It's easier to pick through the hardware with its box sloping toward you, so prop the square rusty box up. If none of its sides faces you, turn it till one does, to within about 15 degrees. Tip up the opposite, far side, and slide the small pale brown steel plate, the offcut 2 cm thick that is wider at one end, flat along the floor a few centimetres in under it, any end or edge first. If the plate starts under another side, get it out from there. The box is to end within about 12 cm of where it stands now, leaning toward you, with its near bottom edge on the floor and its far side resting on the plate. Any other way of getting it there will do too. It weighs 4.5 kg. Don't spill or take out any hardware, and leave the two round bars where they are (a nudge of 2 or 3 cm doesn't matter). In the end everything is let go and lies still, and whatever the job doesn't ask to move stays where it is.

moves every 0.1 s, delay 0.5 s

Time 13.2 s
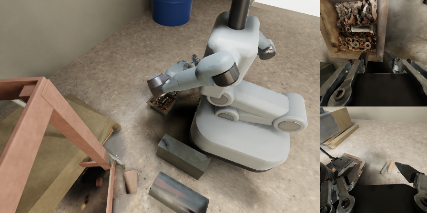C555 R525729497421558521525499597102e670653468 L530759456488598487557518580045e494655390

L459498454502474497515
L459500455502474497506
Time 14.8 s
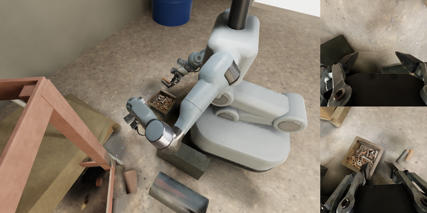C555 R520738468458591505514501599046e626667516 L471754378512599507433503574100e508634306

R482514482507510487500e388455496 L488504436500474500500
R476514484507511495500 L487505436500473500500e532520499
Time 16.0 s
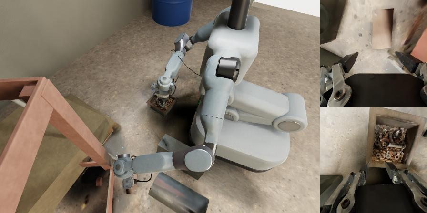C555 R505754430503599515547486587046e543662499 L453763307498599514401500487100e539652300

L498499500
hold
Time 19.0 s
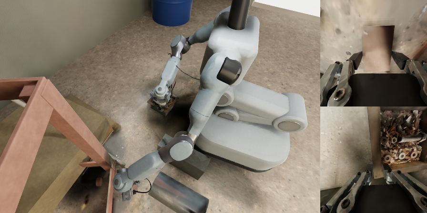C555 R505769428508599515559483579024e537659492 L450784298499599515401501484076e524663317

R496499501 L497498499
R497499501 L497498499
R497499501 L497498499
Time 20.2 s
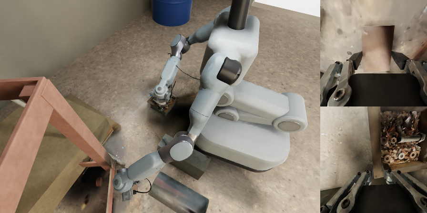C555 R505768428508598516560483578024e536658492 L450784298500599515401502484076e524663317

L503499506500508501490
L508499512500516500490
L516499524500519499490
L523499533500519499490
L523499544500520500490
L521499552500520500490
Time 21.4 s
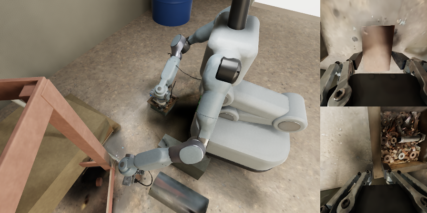C555 R505768428508598516560483578024e536658492 L459781318504599513403501525076e537665312

R515501501500494499490 L502501560501519500490
R514501501500494499490 L503501559501519500490
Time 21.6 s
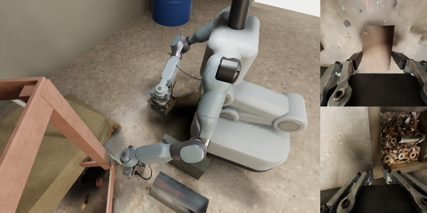C555 R505768428507598516559483579024e537658492 L462782329507599512408501538076e539666313

R515500501499494499490 L504501561501520500490
R515500501499494500490 L503501561501520500490
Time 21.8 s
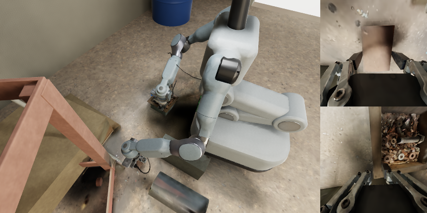C555 R506767429505599516556484581023e536657494 L463782343509599511415502553076e538669317

R515500501499494500490 L503501561501519499490e479504522
R515501501499494499490 L503500560501519499490e476502523
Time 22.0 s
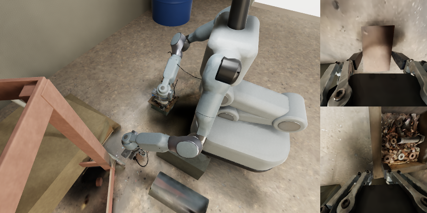C555 R507767429505599516554484583023e536657495 L464782351510599510421502562076e536670319

R515501501499494499490 L503501559501520500490
R515501502499494499490 L504502559500519500490
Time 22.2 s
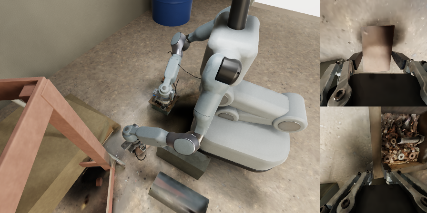C555 R509767430504599516551484585023e536656496 L464782362511599509430502572076e534672323

R515500502499494499490 L504502560500519499490
R515500502500495499490 L503501561501519499490e472498534
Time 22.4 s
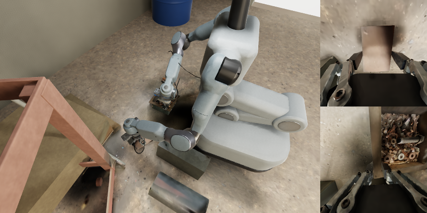C555 R511767430503599516547485587024e537656498 L465783375513599507444502583076e529674329

R513501501500495499490 L502500560501519500490e470494534
R512501501499496499490 L501501557500520500490
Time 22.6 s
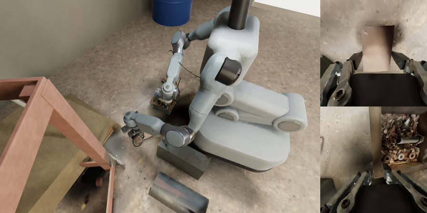C555 R513766431502599515544485589024e537655499 L466782386513599505456501590076e525674334

R510501500 L503502554500520500490
R508501499 L504501552501519500490
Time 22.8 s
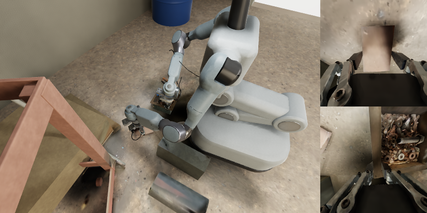C555 R515766431502599515542486590024e538655500 L466783394514599503465502594076e522675339

R507502499e497498498 L502500538500519500490e471482528
R507502499e497498498 L501500526500519500490e457467520
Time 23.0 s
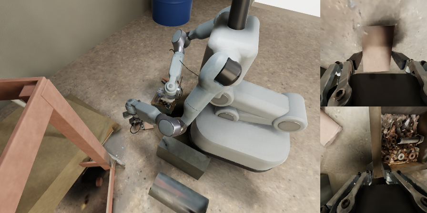C555 R516766432501599515538486591023e538654502 L467783408515599502481501598076e516675347

R507502499 L497499510498512501490
R507502498 L495500499497505502490
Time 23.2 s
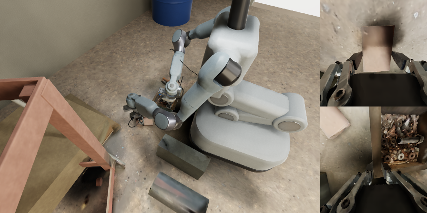C555 R517766432500599515537486592023e538654502 L467783415515599500492502600076e513674353

R506502499
R506502499 L504500507
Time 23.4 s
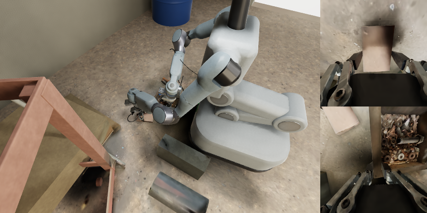C555 R517766432500599514537487592024e538654502 L469784426516599499508500600076e506671361

R505501499 L504500509
R505501499 L504500508
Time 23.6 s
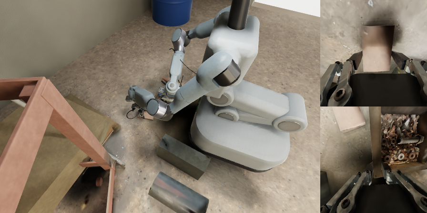C555 R517766432500599514537487592024e537653502 L469783429516599498516499599076e502667363

R504501499 L503500506
R504501499 L501500502
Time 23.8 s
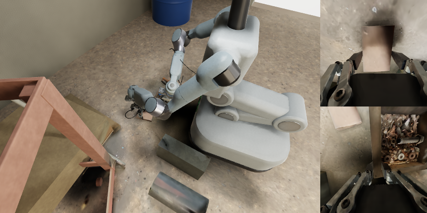C555 R517766432500599514537487592023e537653502 L467783426514599495518502598076e500665363

R504501499
R504501499
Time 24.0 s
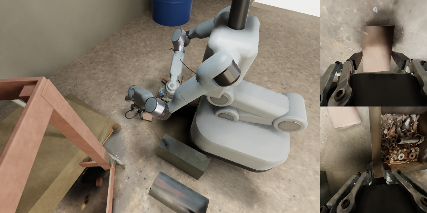C555 R517766432500599514536487592023e537653502 L467783427514599495518502598076e500665363

R504501499
R504501499
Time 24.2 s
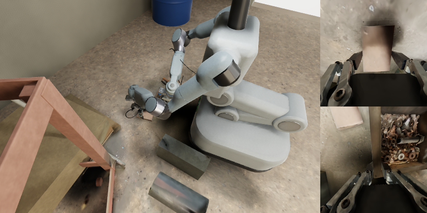C555 R518766432500599514536487592024e537653502 L468783428515599496519501598076e500665364

R504501499
R504501499
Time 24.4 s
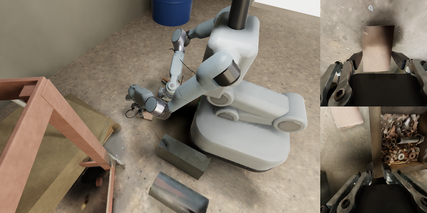C555 R518766432500599514536487592024e538653503 L468783428514599496519501598076e500666364

R505499500
R505496501498500500490
R505493503496500500490
R505491504495500501490 Le489489500
R505489504495500501490 L502500505500503500490e486487506
R504489504495500501490 L500499509500506500490
R503489504494500502490 L504499520500506500490
R503489504494500502490 L510501530500506500490
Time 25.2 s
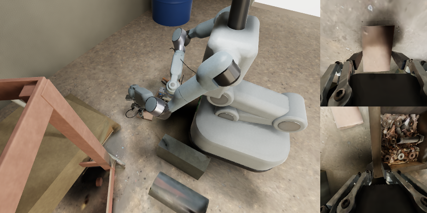C555 R518765433500599512536489593024e538652505 L468783428514599496519501598076e499665364

R503489505494500502490 L514501534501507500490e494493530
R503489505495500501490 L513500532501507500490e493490529
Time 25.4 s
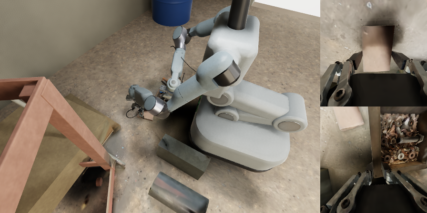C555 R519763434499600509536492593024e540651508 L469784429515599496519501598076e498664364

R502491503496500501490 L509500526499506500490
R501492502496500501490 L508501525499506500490
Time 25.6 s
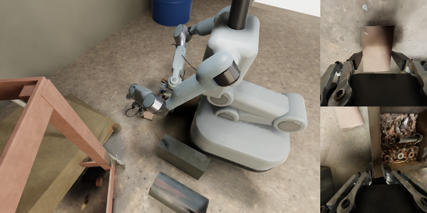C555 R520761435497600505536496593024e542650513 L469784431514599494525502597076e497663368

R501495500497500501490 L510501522500506500490
R500497499 L510500519500506500490
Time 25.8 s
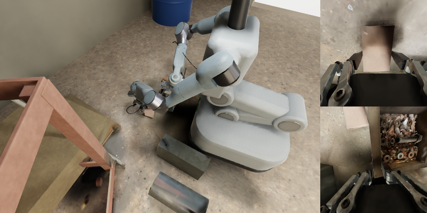C555 R520759437496600501536501593024e544648517 L474784440515599495530501595076e497662374

R499498497 L506500511500506500490
R499498497 L502500506500507501490
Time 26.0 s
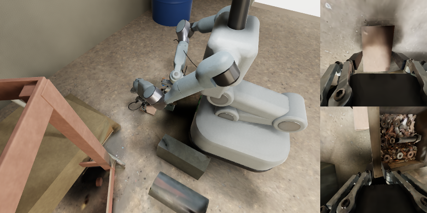C555 R521758438496600499536502593024e546647520 L475784444514599494534501594076e496661378

R499498497 L498500501499504501490
R499498497 L496500498
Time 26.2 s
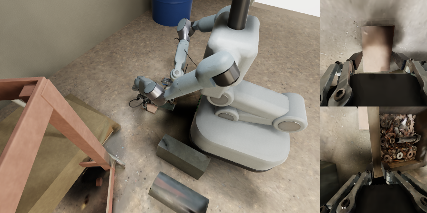C555 R521757439495600497536505593024e547646522 L479784450514599493540501592076e497660385

R499498497 L496499498
R499498498 L497499499
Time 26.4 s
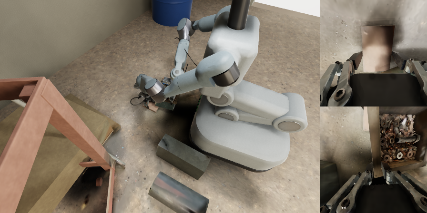C555 R521757439495600497536505593024e547646522 L481784454514599493544500590076e496658389

R499499498 L497500499
R499499498 L497500499
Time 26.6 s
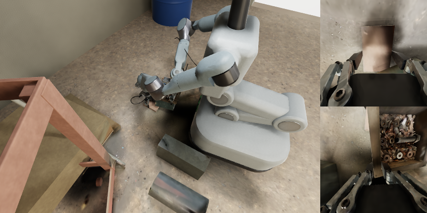C555 R521757439495600497536505593024e547646522 L481784454513599492547501588076e495657390

R499499498 L497500499
R499499498 L499499501
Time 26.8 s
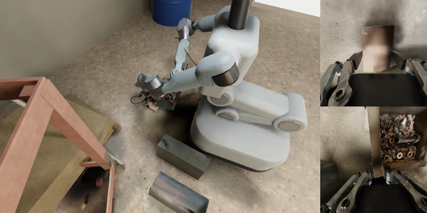C555 R521757439495600497536505593024e547646523 L481784454513599491548501588076e495656391

R499499498
R500499498
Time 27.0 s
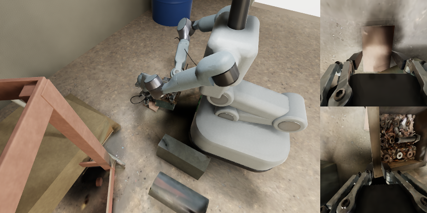C555 R521757439495600497536505593024e547646523 L481784454513599491547501588076e495656391

R500499498
R500499498
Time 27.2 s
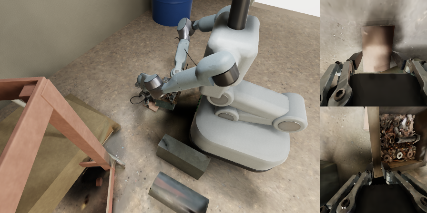C555 R521757439495600497536505593024e547646523 L480784454513599491547501588076e495656391

hold
hold
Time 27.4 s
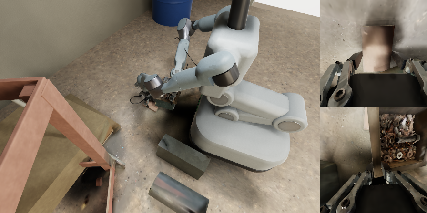C555 R521757439495600497536505593024e547646523 L481784454513599492547501588076e494655392

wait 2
L500502499500500500526
L500503499500500500526
R499502497501500499490 L499498499500500500522
R499504495503500499490 L502496495499500500508
R498507493505501498490 L499486496
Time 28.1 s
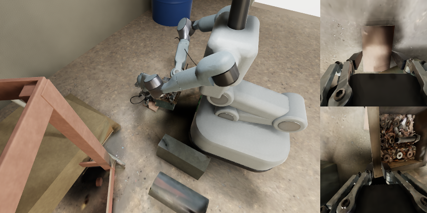C555 R521757439495600497536505593024e547646523 L481784454513599492547501588076e494655392

R498509492506501498490 L497479498e486485492
R499510492506500497490 L494476500e486482494
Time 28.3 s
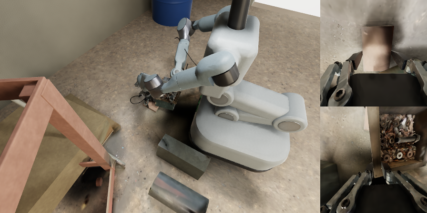C555 R521757439495600497536505593024e547646522 L480783455513599493547501588094e494655392

R500511492506500497490 L492477498
R502511492506500497490 L492479499
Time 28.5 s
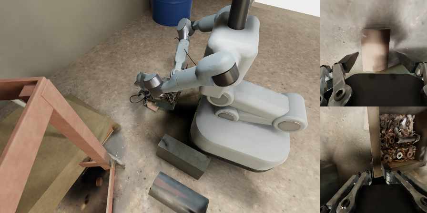C555 R521757438495600498536504593024e546646521 L479782455513599493547501588100e494654391

R503511492506500497490 L491479501
R504513493507500497490 L492484500
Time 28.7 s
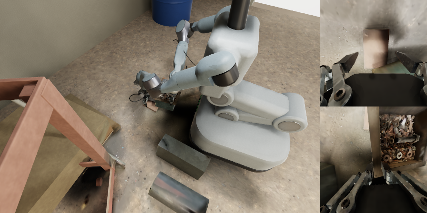C555 R520758437496600502537499593024e544647518 L479778456513599493547500588100e492652390

R504514493507500497490 L493489498
R504514494506500497490 L498497496
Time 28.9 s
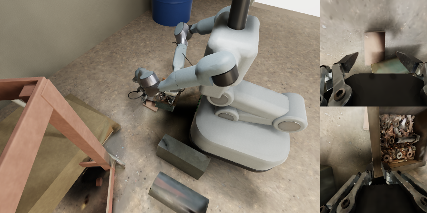C555 R520760436498600506537495593024e541649513 L477772457513599493547501588100e489648389

R504513496505500498490 L500503494
R503511498504500498523 L504507493
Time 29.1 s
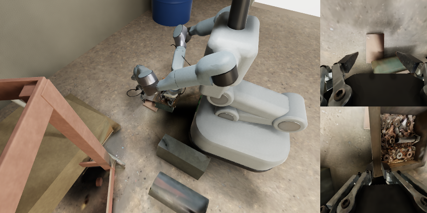C555 R520762434500599512537489592023e539651507 L474765458513599493547501588100e486645389

R503509499503500498523 L504507493
R503500502503500499519 L504507493
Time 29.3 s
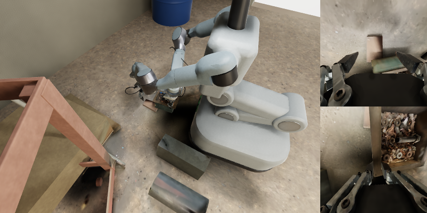C555 R520763433501599515537485592023e537652504 L473762459512599493547500588100e485643389

R504494510504501499506 L503505495
R503484508 L501503496
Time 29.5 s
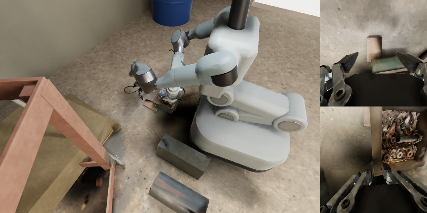C555 R520765431503598519537482591024e536654499 L472760460512599493547500588100e485642389

R503478508 L500502498
R504476511e491483509 L499501498
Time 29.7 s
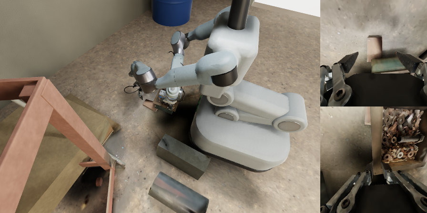C555 R520765427503598519537481591040e535655496 L472761459512599493547501588100e485642389

R506476513e491481510
R505482515
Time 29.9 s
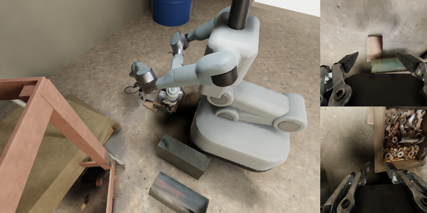C555 R520764428503598520537480591045e534654495 L473761459513599492547501588100e485642389

R506488515
R505496514
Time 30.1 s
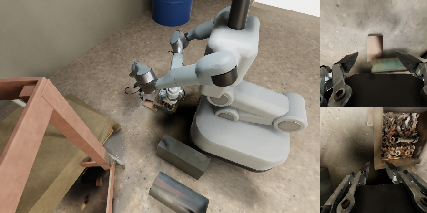C555 R520759427503598520537480591045e533652496 L473762458513599492547501588100e485642389

R503503512e499495503
R503507511e499497501
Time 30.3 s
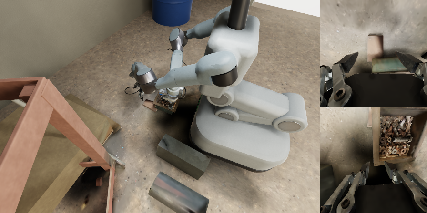C555 R521751427503598520537480591045e531648498 L473762458513599492547501588100e485642389

R502507511
R503507511
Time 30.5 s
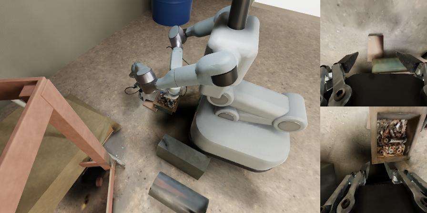C555 R521748428503598520537480591045e530646499 L473762458513599492547501588100e485642389

R502507511
R502506508
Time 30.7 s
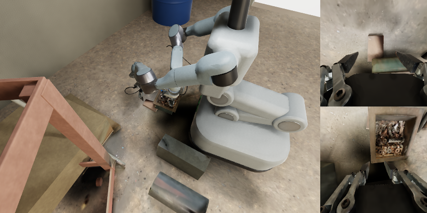C555 R522746428503598520537480591045e530645500 L473762458513599492547501588100e485642389

R502504505
R501502503
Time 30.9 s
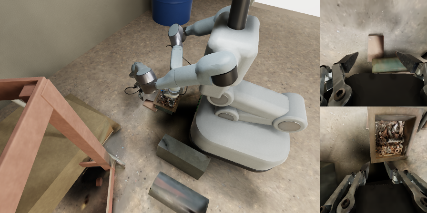C555 R522746428503598520537480591045e529644500 L473762458513599492547501588100e485642389

hold
hold
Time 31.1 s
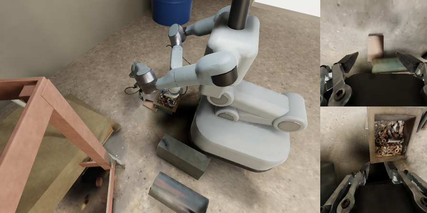C555 R522746429503598521537479591045e529644500 L473762458513599492547501588100e485642389

hold
hold
